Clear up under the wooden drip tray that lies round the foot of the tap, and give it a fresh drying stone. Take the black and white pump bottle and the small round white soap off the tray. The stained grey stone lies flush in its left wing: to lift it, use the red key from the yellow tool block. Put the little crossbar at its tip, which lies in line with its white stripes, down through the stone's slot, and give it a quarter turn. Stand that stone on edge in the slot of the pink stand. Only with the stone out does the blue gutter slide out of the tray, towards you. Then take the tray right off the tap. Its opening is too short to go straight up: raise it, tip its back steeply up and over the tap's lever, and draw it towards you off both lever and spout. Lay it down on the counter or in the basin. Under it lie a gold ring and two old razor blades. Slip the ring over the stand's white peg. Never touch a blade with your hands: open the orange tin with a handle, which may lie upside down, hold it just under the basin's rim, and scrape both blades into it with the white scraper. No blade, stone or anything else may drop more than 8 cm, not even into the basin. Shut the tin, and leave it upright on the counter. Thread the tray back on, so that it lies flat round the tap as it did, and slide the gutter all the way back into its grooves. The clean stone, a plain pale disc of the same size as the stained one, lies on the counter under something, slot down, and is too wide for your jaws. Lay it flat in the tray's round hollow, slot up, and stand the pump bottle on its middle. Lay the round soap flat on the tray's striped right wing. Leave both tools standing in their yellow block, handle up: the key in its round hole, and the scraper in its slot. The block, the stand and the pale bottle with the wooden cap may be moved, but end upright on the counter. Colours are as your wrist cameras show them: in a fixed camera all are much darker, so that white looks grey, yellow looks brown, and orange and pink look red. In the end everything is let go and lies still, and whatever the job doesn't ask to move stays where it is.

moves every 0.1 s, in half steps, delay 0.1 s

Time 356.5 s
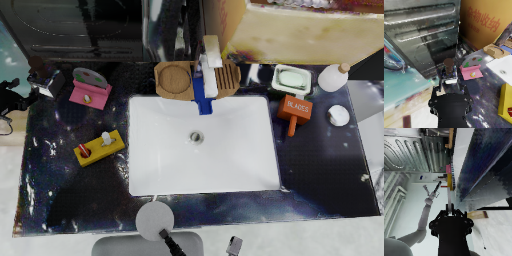C569 R508703256439504579514599506009e615660210 L418691343532550580593501462050e377640215

R511470539518506467492e510484503
R511470539518506467492e509486493
R515478536516508468492
R512480535516506468492
R511480539518504469492
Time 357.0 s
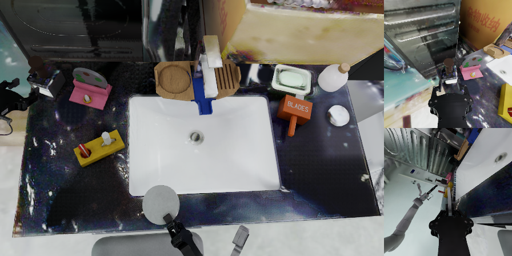C569 R510698265445509583544588519009e618657211 L418691343532550580593501462050e377640215

R509482537518502467492e504492481
R507484537518502467492e503496477
R510492533514504468492
R508494533514502466492
R504494534516500466492
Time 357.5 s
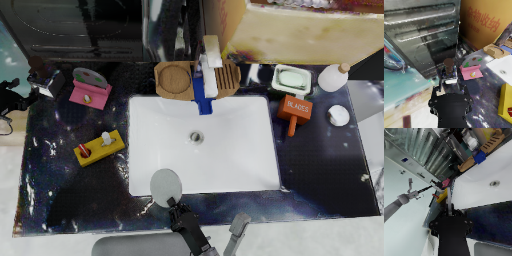C569 R512695275450513585569566530009e618656210 L418691343532550580593501462050e377640215

R505494536516500468492
R503494538516500468492
R501492538516498466492
R501490538516498466492
R503490538516498468492
